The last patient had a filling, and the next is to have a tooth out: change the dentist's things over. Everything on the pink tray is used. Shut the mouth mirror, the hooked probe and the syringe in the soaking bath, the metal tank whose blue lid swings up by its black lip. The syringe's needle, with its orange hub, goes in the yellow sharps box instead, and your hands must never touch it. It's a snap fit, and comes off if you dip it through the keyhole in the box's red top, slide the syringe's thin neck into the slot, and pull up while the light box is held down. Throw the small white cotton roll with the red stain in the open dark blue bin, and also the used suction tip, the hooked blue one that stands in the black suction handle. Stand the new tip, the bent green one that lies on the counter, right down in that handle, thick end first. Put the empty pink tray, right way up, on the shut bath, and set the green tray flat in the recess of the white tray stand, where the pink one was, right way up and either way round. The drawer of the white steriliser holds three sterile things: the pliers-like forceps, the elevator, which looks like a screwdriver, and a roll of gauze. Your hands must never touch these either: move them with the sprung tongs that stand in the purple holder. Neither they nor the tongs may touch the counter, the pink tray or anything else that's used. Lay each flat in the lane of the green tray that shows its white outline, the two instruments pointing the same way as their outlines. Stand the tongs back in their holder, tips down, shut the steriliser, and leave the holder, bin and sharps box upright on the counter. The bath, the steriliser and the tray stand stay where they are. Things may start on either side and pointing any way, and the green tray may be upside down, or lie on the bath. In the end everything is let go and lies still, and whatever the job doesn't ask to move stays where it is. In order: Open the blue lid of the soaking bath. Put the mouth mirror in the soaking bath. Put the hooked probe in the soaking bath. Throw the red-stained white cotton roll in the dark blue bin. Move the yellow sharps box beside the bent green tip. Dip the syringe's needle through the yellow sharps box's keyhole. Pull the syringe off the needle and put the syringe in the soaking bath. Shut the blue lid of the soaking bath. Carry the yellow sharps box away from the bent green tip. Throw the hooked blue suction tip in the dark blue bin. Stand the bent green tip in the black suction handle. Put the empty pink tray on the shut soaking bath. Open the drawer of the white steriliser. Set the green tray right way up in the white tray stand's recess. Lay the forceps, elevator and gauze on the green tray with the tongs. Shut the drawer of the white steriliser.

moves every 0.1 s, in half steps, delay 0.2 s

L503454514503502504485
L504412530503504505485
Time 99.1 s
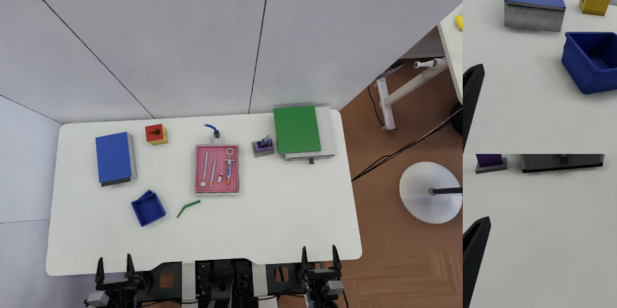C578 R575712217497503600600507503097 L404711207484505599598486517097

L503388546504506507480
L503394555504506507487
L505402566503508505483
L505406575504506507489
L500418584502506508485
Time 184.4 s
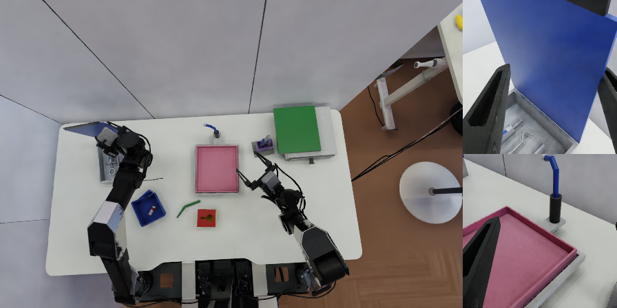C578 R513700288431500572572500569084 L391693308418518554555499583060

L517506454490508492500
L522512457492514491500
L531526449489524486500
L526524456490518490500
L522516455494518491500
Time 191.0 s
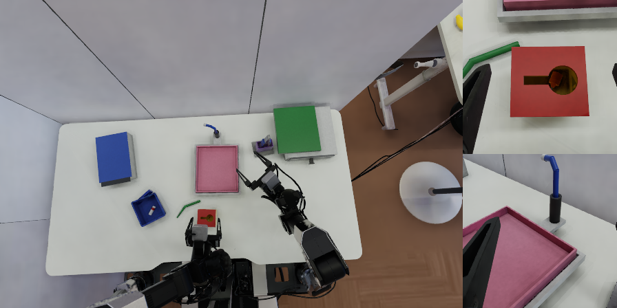C578 R513700288431500572572500569084 L479713239501562579600500499088

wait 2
L498526502
L495554505502498500500
L490570502
L490568500
L492550502
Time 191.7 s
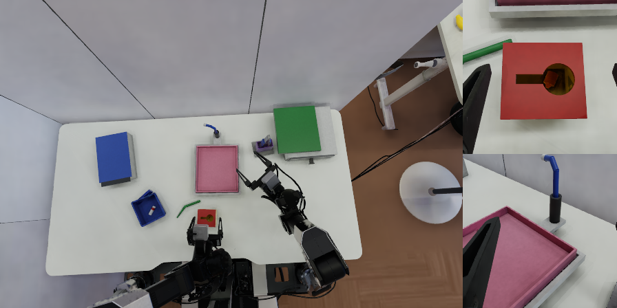C578 R513700288431500572572500569084 L479720239502561579600498499088

L492538502
L494520501498498502460
L494510501498498502460
L496502503500498500460
L496502503500498500460
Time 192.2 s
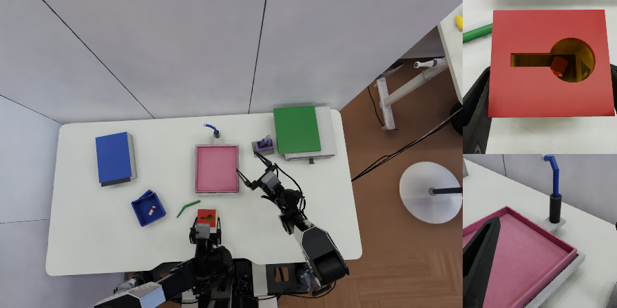C578 R513700288431500572572500569084 L479728238501561579600500499066

L496502503500500500460
L496502503500500500460
L498466502
L500430498
L504438499
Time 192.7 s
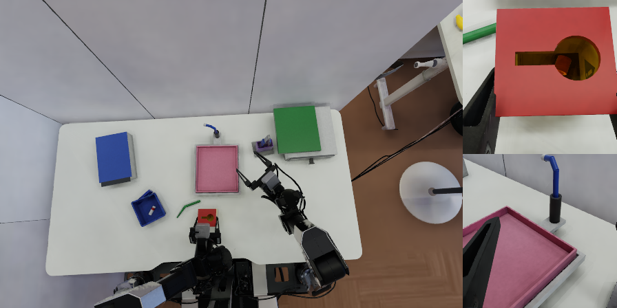C578 R513700288431500572572500569084 L478728238500562579600502499066

L509462502503500493490
L502490502
hold
L504496499
L504496499
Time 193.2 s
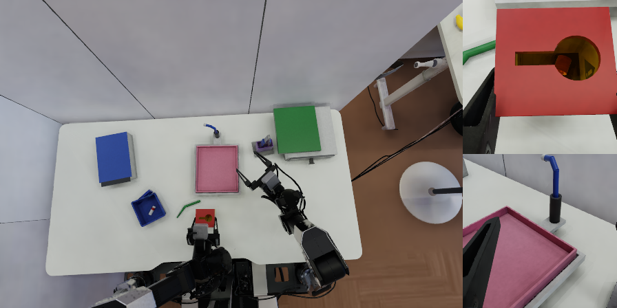C578 R513700288431500572572500569084 L478720239500562579600501500066

hold
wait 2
L484488524
L469478547502498500490
L456472564501492496490
L466482543500492498490
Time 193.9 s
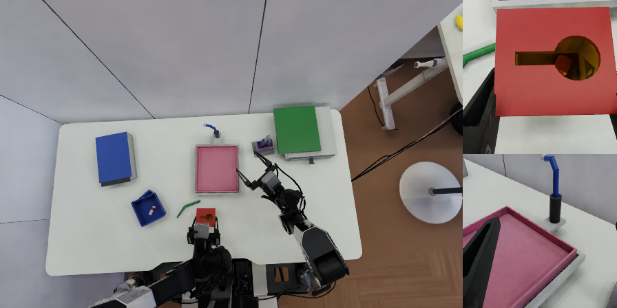C578 R513700288431500572572500569084 L477718242501561579600501499066

L466484543500494498490
L463480552500496500490
L454472566502492498490
L470480545502494498490
L470486545502494498490
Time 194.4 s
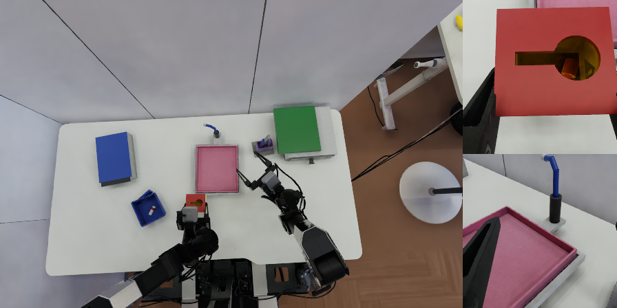C578 R513700288431500572572500569084 L468713254497562579600502502066

L464488554
L454484566502494498490
L466490545500494498490
L468494545500494498490
L464496556
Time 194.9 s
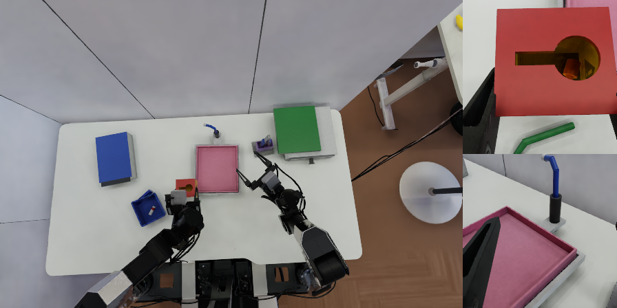C578 R513700288431500572572500569084 L460710267495561579600500506066

L452494569502492500490
L467498547502494500490
L468502545500496498490
L464506554500496498490
L452502569502492500490
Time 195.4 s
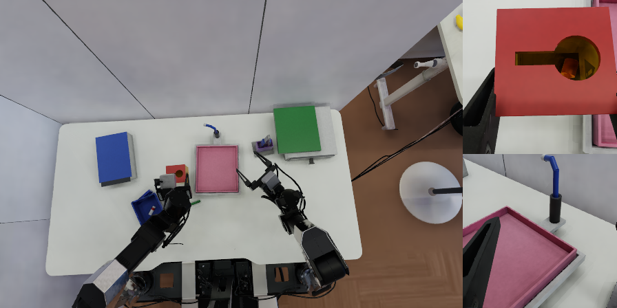C578 R513700288431500572572500569084 L452709278493562579600501508066

L469504547
L469506547
L464512554500496498490
L452510567502492498490
L466508545
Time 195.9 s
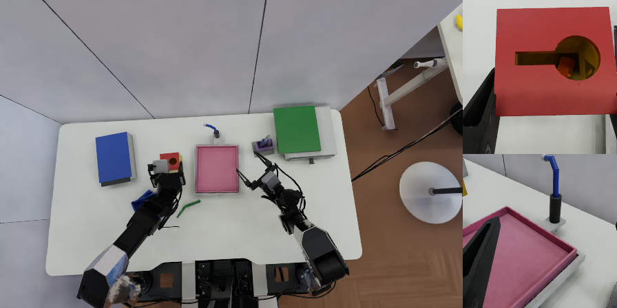C578 R513700288431500572572500569084 L445710289491561579599500511066

L468514545
L466522554500498500490
L454520566502494500490
L468516545
L468520543500496500490
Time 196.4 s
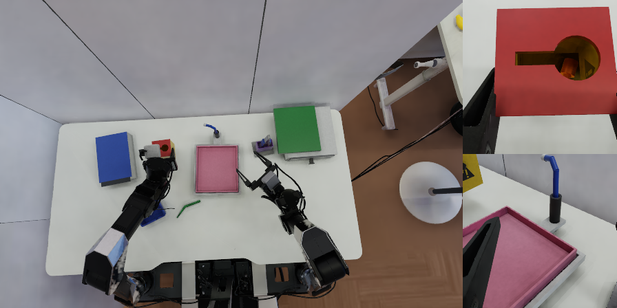C578 R513700288431500572572500569084 L436713302489560579599500514066

L465528550500496500490
L457526560
L468520543
L476524533500496500490
L481528528
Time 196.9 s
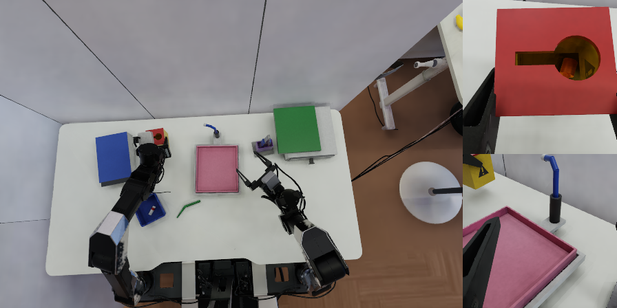C578 R513700288431500572572500569084 L429719313486561578599501517066

L481526526
L482526522
L487518517
L492514512
L495514505
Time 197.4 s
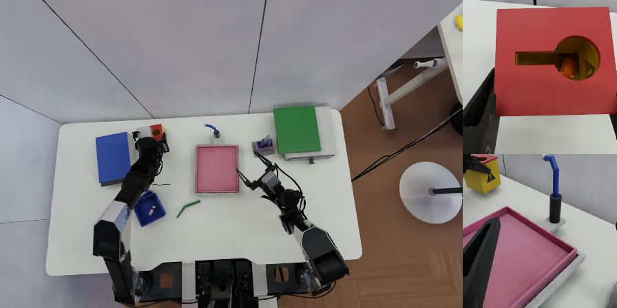C578 R513700288431500572572500569084 L425725318485561578598501518066

L496516503
L498518500
L496522499
L498518498
L496512499500500500523
